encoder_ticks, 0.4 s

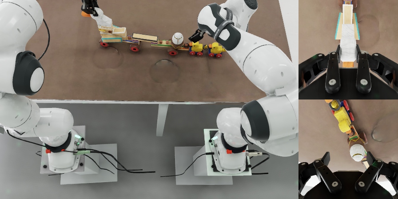R joints -7 -26 21 -148 44 136 107, 448 -224 157, 25 39 -89, -84 54 0, 86. L joints -2 -6 -16 -111 -15 106 89, 507 224 231, -5 -22 -98, -99 16 2, 32. Camera -275 -21 1153, 36 0 -93, 1 -100 0
1970,1751,2284,365,2552,3600,3270,86,2028,1983,1871,787,1881,3251,3060,32

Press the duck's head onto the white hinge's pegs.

1970,1751,2284,365,2552,3600,3270,87,2028,1981,1871,779,1881,3262,3060,0
